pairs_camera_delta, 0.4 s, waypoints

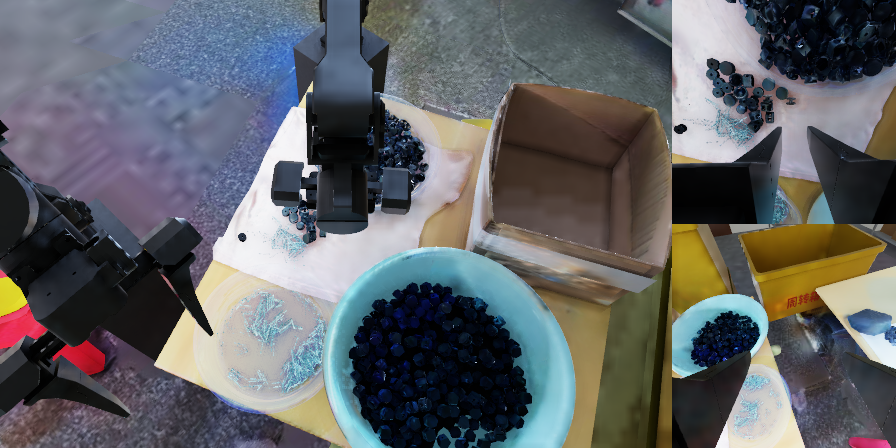R -149 119 416, 58 75 32, -68 66 -32, 86. L 8 -20 729, 0 41 91, 100 7 -3, 22. Camera 716, 0 -46 -89

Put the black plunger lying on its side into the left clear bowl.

R: position x=+0 y=+0 z=+0 | L: position x=+0 y=+21 z=+56 rotation rx=+0.4 ry=+0.2 rz=-0.1 grip=-1
